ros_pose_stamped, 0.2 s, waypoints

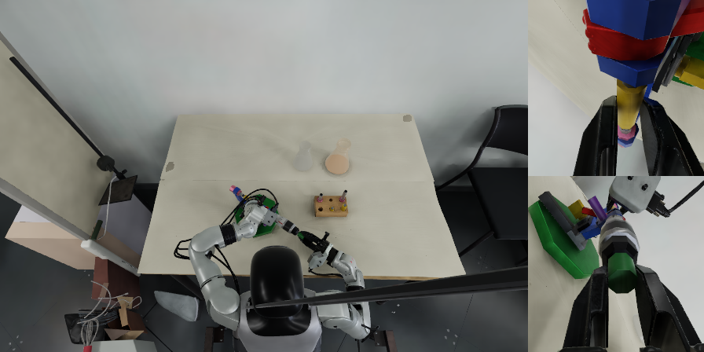R 253 -100 100, 61 79 3, 39 -33 86, 17. L 384 74 109, 64 12 -76, -67 57 -47, 15. Camera -96 17 1053, 53 1 -85, -3 -100 -3
right_pose: {position: {x: 0.2526, y: -0.0997, z: 0.1004}, orientation: {x: 0.391, y: 0.575, z: 0.717, w: 0.044}}
right_gripper: {position: 0.0172}
left_pose: {position: {x: 0.3843, y: 0.0743, z: 0.1092}, orientation: {x: -0.449, y: 0.824, z: -0.106, w: 0.329}}
left_gripper: {position: 0.0152}

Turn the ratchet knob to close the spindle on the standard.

right_pose: {position: {x: 0.2535, y: -0.0996, z: 0.1024}, orientation: {x: 0.485, y: 0.499, z: 0.714, w: -0.080}}
right_gripper: {position: 0.0000}
left_pose: {position: {x: 0.3842, y: 0.0745, z: 0.1091}, orientation: {x: -0.450, y: 0.824, z: -0.105, w: 0.328}}
left_gripper: {position: 0.0000}
